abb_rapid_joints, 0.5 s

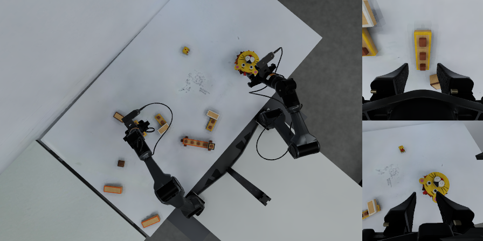R joints -34 49 -41 20 51 -30, 223 -375 170, 57 -10 -82, -17 -99 0, 47. L joints -14 118 -97 1 56 0, 466 192 57, 25 -6 -97, 22 98 0, 54. Camera 284 52 1340, 3 -3 -100, -75 -66 0
T_ROB_R: MoveAbsJ [-34.1,48.9,-41.2,19.7,50.9,-30.1], vmax, fine, tool0;
T_ROB_R: g_MoveTo 47.3;
T_ROB_L: MoveAbsJ [-14.3,117.9,-96.6,0.9,56.1,-0.2], vmax, fine, tool0;
T_ROB_L: g_MoveTo 53.9;

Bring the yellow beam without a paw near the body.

T_ROB_R: MoveAbsJ [-34.1,48.9,-41.2,19.7,51.2,-30.1], vmax, fine, tool0;
T_ROB_R: g_MoveTo 48.4;
T_ROB_L: MoveAbsJ [-14.2,119.2,-94.9,0.8,52.8,-0.1], vmax, fine, tool0;
T_ROB_L: g_MoveTo 54.5;
